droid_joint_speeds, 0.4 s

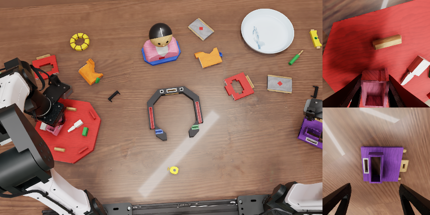R joints -41 92 60 -60 -2 -101, 200 -422 76, 0 -1 -100, 87 -49 1, 68. L joints 24 110 73 -57 2 51, 295 377 36, -6 -8 -99, -46 -88 10, 34. Camera 30 52 850, 33 0 -94, -6 -100 -2

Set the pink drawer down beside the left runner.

[0.00, 0.00, 0.00, 0.00, 0.00, 0.00, 0.26, -0.15, -0.16, 0.01, -0.16, 0.06, -0.32, 1.00]
